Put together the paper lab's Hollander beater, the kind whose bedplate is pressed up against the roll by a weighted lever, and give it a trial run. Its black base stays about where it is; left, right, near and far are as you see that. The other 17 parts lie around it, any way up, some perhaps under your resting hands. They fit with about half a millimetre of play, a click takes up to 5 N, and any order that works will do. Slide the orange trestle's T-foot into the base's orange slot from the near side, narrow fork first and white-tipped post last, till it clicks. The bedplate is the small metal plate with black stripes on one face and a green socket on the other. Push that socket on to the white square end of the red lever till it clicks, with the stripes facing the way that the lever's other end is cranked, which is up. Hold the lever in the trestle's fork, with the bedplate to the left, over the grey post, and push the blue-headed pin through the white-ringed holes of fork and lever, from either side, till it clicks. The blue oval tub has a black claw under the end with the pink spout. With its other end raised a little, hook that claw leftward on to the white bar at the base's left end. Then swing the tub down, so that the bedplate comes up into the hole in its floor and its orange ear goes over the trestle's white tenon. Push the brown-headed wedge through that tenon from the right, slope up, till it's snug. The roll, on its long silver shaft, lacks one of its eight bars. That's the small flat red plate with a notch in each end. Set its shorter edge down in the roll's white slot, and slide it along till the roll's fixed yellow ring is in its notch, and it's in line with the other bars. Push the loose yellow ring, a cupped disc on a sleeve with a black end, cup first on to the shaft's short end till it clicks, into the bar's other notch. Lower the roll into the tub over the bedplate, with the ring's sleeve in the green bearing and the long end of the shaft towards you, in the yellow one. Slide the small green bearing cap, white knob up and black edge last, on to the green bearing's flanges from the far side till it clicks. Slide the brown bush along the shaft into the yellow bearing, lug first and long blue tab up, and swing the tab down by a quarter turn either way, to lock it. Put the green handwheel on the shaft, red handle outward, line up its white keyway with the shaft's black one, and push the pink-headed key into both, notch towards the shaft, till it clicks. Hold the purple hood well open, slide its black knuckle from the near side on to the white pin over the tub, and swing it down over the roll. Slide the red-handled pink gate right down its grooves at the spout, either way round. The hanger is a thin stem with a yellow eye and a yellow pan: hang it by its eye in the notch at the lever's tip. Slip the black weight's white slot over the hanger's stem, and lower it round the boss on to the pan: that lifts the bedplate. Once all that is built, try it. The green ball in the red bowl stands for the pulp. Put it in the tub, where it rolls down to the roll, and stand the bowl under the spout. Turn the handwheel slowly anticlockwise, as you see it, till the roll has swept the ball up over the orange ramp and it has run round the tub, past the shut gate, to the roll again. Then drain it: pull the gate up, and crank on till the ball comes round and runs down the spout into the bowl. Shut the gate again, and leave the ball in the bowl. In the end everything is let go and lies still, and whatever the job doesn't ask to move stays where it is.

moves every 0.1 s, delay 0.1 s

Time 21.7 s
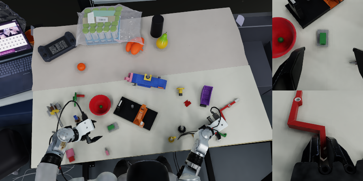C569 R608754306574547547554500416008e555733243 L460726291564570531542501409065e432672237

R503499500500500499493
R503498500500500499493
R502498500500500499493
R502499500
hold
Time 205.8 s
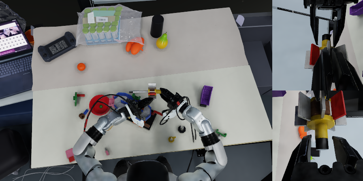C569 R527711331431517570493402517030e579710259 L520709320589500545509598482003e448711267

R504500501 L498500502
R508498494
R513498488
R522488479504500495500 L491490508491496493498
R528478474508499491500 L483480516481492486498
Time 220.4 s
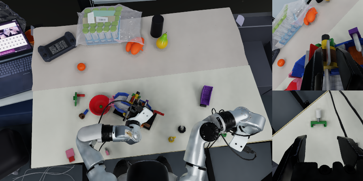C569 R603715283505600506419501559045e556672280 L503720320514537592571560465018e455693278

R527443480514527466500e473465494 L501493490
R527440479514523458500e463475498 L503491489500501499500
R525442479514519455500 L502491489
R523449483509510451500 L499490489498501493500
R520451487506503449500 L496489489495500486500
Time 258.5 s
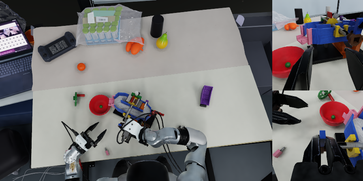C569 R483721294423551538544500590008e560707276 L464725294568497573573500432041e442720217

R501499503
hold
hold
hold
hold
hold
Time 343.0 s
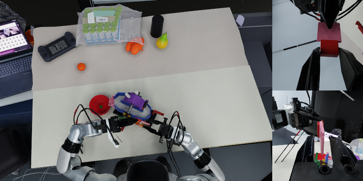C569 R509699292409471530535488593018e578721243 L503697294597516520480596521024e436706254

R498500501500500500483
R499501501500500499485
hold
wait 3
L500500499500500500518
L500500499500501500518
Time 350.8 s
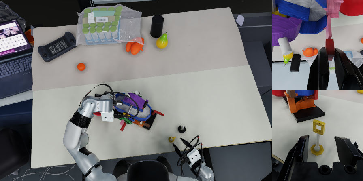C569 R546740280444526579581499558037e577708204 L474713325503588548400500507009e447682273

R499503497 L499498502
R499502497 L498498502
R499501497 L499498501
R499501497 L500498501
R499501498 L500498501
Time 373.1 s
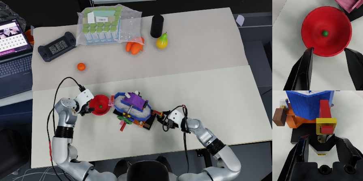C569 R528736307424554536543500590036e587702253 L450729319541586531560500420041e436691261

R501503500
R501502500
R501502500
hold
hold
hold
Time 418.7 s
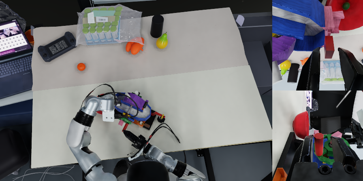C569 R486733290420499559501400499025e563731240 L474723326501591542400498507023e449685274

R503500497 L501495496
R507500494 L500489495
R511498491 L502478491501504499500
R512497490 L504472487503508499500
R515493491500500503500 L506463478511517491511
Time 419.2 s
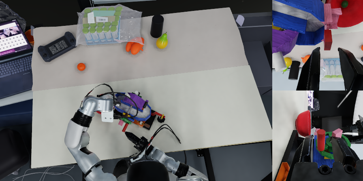C569 R490735288420501560500400500025e567730237 L474716323503590544401499510023e445684270

R518489492499501504500 L507456470519524483511
R529472499485503513524 L500454468525517474516
R539456504473504522524 L494454472527507468512
R539452507474503522519 L481464482523490466516
R534455506481501518508 L474467490520480467511
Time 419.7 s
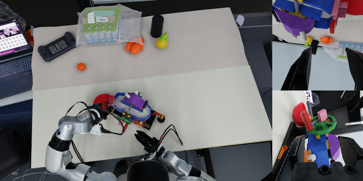C569 R504724288423502564518405525051e576724233 L469705310537568563407530523050e433689252

R524467505491501511500 L470479500511473467505
R517476504497502507500 L468489506504471467500
R508487502500501504500e500500493 L471506508495475471500
R504494501e497503493 L476518508490481475500
R502497501 L484518507490487482500
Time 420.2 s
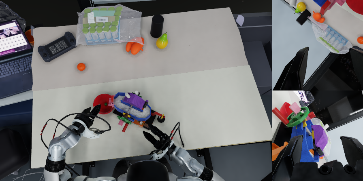C569 R510714289424499565529410532055e582718231 L458705311536549580427568491054e430702239

R502501501 L488517505491491488500e500503496
R501501501 L495512501494496494500e499499497
R501502501 L498508500496498497500
L500504499
L500504499
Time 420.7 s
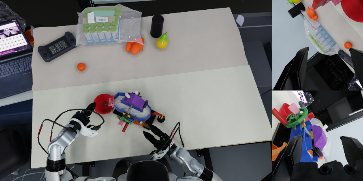C569 R511714290424499565528410532055e581719231 L454709313534550579436574480054e431704238

L500504499
L500503499
L500503499
hold
hold
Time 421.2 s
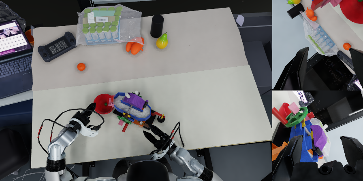C569 R511714290424499565528409532055e581719231 L454709312534551579436574479054e431704238

hold
hold
hold
hold
hold
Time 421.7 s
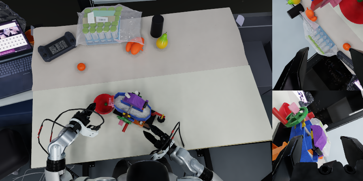C569 R511714290424499565528409532055e581719231 L454710312534551579436574479054e431704238

hold
hold
hold
hold
hold
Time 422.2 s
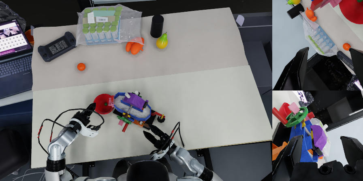C569 R511714290424499565528409532055e581719231 L454710312534551579436574479054e431704238

hold
hold
hold
hold
hold
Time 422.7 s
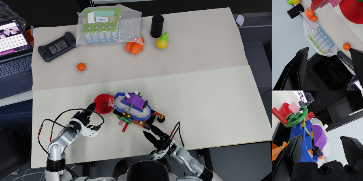C569 R511714290424499565528409532055e581719231 L454710312534551579436574479054e431704238

done
